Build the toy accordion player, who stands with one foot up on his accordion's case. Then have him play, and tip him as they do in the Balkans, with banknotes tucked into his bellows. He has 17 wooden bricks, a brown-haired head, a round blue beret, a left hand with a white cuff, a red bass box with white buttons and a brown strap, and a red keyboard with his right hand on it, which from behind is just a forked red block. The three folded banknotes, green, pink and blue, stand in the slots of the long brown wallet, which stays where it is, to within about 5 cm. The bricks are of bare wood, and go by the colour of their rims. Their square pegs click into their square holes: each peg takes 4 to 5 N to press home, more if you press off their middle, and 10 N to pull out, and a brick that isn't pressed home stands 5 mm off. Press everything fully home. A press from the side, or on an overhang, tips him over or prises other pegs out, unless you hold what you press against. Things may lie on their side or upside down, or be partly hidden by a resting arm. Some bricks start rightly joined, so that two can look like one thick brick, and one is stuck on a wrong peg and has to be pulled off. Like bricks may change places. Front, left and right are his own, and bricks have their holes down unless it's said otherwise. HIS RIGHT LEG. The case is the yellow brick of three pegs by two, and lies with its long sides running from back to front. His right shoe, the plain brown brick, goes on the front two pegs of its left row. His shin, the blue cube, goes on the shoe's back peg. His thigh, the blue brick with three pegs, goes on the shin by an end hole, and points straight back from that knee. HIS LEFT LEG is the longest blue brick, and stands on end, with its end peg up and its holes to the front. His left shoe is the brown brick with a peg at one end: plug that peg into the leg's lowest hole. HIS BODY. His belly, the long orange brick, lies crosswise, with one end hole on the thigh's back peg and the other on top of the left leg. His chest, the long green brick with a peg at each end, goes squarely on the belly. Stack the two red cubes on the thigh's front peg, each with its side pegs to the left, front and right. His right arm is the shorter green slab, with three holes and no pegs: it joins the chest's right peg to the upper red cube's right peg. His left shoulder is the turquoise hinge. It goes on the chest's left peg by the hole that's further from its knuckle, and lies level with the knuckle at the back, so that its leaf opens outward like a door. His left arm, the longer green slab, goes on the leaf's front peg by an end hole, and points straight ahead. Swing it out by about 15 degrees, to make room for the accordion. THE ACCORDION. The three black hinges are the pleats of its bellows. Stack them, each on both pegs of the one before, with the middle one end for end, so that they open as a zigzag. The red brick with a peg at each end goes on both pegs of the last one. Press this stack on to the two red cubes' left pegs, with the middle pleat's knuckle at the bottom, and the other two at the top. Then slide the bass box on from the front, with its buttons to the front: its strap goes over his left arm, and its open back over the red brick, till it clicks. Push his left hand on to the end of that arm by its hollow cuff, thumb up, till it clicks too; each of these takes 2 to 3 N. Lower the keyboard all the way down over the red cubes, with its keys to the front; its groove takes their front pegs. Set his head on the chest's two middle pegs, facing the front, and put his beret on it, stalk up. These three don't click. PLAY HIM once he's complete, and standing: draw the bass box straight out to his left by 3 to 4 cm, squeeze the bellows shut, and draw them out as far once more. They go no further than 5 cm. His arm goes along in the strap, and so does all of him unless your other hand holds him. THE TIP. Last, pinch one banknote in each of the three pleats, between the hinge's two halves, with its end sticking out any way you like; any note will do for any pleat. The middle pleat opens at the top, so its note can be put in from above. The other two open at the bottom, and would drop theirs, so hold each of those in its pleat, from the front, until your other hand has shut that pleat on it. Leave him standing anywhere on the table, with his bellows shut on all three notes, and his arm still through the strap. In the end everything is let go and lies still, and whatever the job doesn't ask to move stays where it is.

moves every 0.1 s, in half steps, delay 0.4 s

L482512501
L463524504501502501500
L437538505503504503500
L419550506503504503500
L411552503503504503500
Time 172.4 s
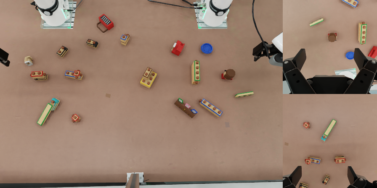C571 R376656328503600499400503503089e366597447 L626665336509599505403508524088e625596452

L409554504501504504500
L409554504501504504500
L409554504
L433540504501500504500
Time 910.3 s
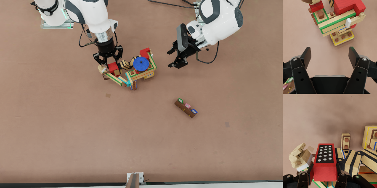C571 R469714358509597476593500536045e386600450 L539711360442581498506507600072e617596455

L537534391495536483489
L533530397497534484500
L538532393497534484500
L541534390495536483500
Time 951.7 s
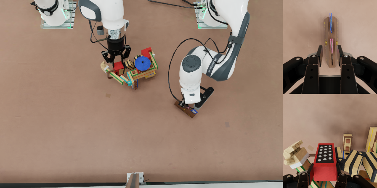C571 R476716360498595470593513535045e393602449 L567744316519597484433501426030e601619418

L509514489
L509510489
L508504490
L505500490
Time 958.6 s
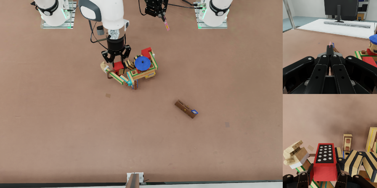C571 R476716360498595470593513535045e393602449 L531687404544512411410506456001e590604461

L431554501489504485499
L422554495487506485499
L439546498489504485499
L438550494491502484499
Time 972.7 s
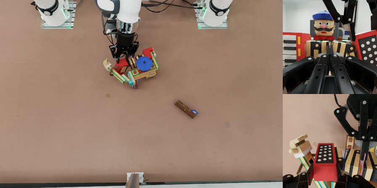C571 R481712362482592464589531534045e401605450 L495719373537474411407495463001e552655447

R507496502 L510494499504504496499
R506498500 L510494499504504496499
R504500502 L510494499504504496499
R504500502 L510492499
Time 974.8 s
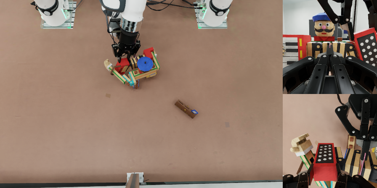C571 R483711362478590463588535534045e403607450 L497718373535476410407497464001e553651446

R497502503
R497502503
R497502503
R497502503
R497502503
R497502503
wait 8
L500500500500500500514
L500500500500500500511
L500500500500500500511
hold
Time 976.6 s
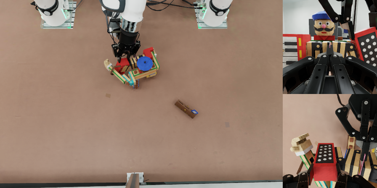C571 R483711362478590463588535534045e403607450 L497718373535476410407497464001e553651446

hold
L497498503
L497498503
hold
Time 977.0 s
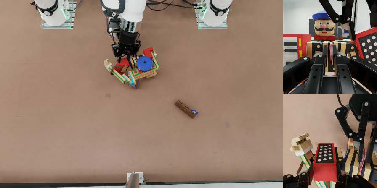C571 R483711362478591463588535534045e403607450 L497718373535476410407498464012e553651446

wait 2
L492496521
L484496539
L488492567501498501500
L497486589
L500482586500496503500
L523476579505498506500
L548472570508498509500
L569468564511498512500
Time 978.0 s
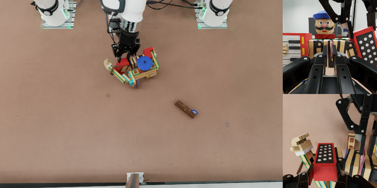C571 R482711363478591463588535534045e403607450 L496719380535478409407498464012e553650448

L560468543507500510500
L569468535508500512518
L579472531512498513518
L590476534518498516518
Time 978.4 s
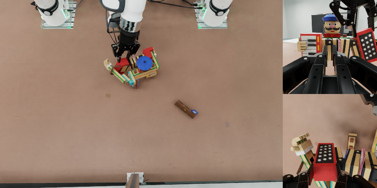C571 R482711363478591464588535534045e403606450 L498717392538484409407498462012e554646451

L570482523513500515505
L573478518515500516500
L580480517519500518500
L591482517523498522500
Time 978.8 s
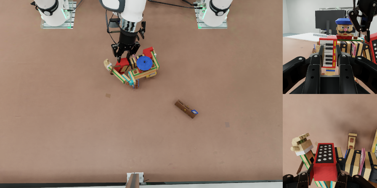C571 R482711363478591464588535534045e403606450 L508713399540491409408496460030e559635452

L572482511516500518500
L578478502519500521500e591408526
L582480498523498522500e607404538
L588484499524498524500
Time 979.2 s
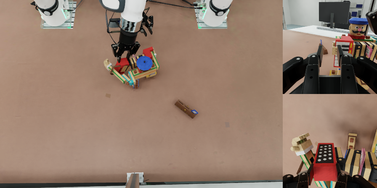C571 R482711363478591464588534534045e403606450 L519710403542502409409494458030e567624452

L594478485527496527500
L597476476530496527500
L585476474527498524500
L582476466529498523500
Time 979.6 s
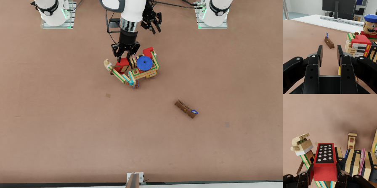C571 R482711363478591464588534534045e403606450 L530709404543517411411492456030e580611455

L581478462530498524500
L564480466527498521500
L564480458529498523500
L563482451530498524500
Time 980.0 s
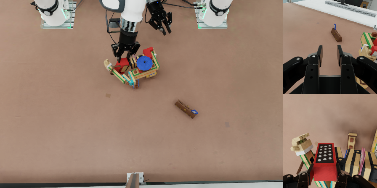C571 R482711362479591463588534534045e403606450 L543708401543535417414489451030e598601462

L552486456526498523500
L553486449527498524500
L554488446531498526500
L543488453527498521500
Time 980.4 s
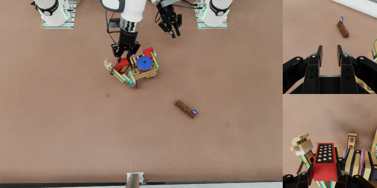C571 R482711362479591463588534534045e403606450 L553708395540552424416488447030e613596472

L548486446529498523500
L550488442530498524500
L541488447526498523500
L544490438527498524500
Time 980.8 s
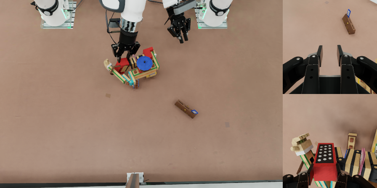C571 R482711362479591463588534534045e403606450 L563709387536567435419487443030e624595479

L544492436530498524500
L538492441527498521500
L539492430527498521500
L534492418527498521500
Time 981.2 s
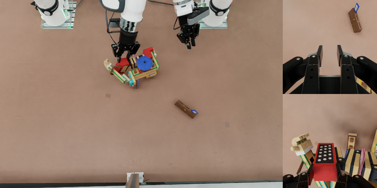C571 R482711362479591463588534534045e403606450 L571709379529579446422488439030e630595480

L527492416524498521500
L523498403526496520500
L518508392526496517500
L514516385528496516500
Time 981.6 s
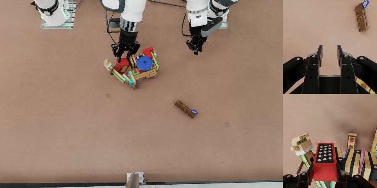C571 R482711362479591463588534534045e403606450 L579710373521590461424489436030e633595478

L508522374526498514500
L502528371526498514500
L498530370525498513500
L494524395518500505500
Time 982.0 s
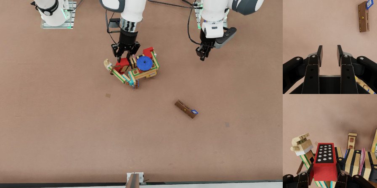C571 R482711362479591463588534534045e403606450 L584709363510596474427489432030e632595472

L491526398518500502500
L487526399520500504500
L487526390522500507500
L495520405517500504500
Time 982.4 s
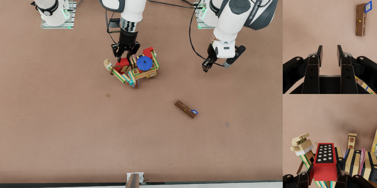C571 R482711362479591463588534534045e403606450 L587713348500599485430490430030e625595459

L498528399515500502500
L494532398517500504500
L490536390519500507500
L492530408515502505500
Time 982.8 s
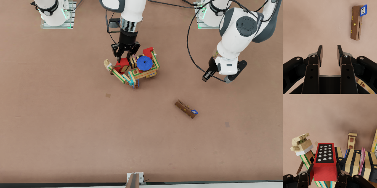C571 R482711362479591463588534534045e403606450 L585716338495600494431493428030e617599447

L486538404514502504500
L479544403515502505500
L474548397517502506500
L479540414514504504500
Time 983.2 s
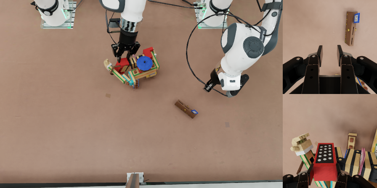C571 R482711362479591463588534534045e403606450 L585719327491600501432495426030e611605435

L480546418513504505500
L478548428511504503500
L478546434510504505500
L481536447508504503500
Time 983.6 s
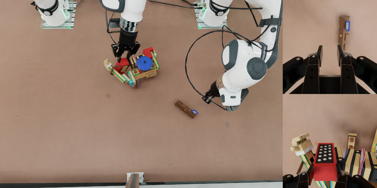C571 R482711362479591463588534534045e403606450 L583724317488599507433497426030e607613423

L484538461507504502500
L486538472507504502500
L485538481504504502500
L487536482
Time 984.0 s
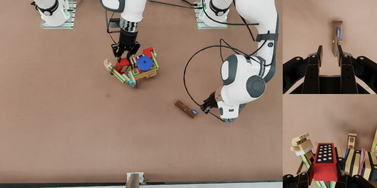C571 R482711362479591463588534534045e403606450 L582729309486598511434499425030e606621414

L488528484
L490526482
L491526484
L491530484
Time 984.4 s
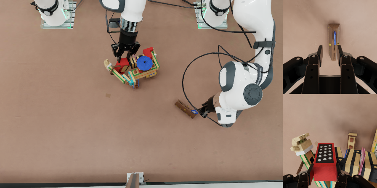C571 R482711362479591463588534534045e403606450 L581734308486598513433500425030e605625411

L489532485
L491530484
L492524483
L492520483
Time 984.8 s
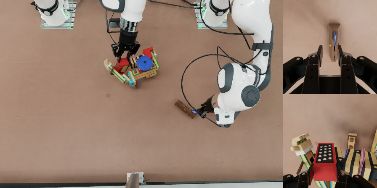C571 R482711362479591463588534534045e403606450 L580735308486598514433501425030e605626410

L492516483
L492514483
L492514483
L495514483
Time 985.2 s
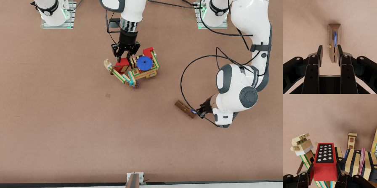C571 R482711362479591463588534534045e403606450 L580737308486598514433501426030e605627409

L496512487
L498508491
L499502496
hold
hold
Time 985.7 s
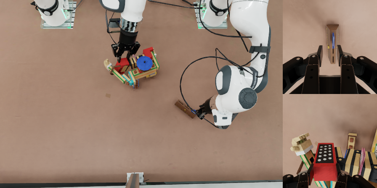C571 R482711362479591463588534534045e403606450 L579739306485598513432500426030e604628409

hold
hold
hold
L496516501
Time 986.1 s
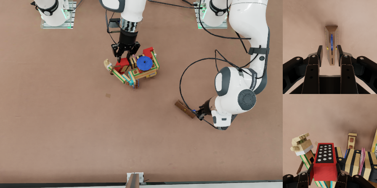C571 R483711362479591463588534534045e403606450 L579739306485598513432500426030e604629408

L493528501
L493534501
L493536501
L496532501
L497526503
L499520501
L499518501
L498518504
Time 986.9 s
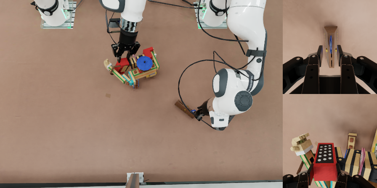C571 R483711362479591463588534534045e403606450 L578744306485598514432500427030e604631407

L498520504
L498516504
L498510504
L501506504
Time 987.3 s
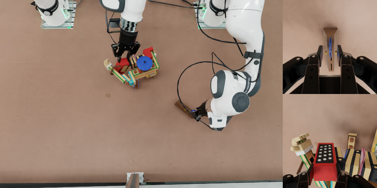C571 R483711362479591463588534534045e403606450 L577747306485598514432500427030e603632406

L501502504
L501500504
L501502504
L501502504
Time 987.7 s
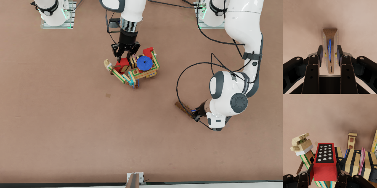C571 R483711362479591463588534534045e403606450 L577749306485598514432500427030e603633405

L501502504
L503502506
L503502506
L503502506
L503500506
L501500504
L501500504
L501500504
L501500504
L501500504
L501500504
L501498504
L500496503
L500496503
L500496503
L500494503
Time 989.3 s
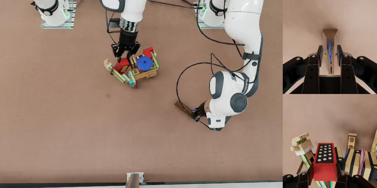C571 R483711362479591463588534534045e403606450 L577749306485598513432500426030e603633405

L500494503
L500494503
L500494503500500500470
L500494503500500500470
L500494503500500500471
L500494503500500500486
L500496503
L500496503
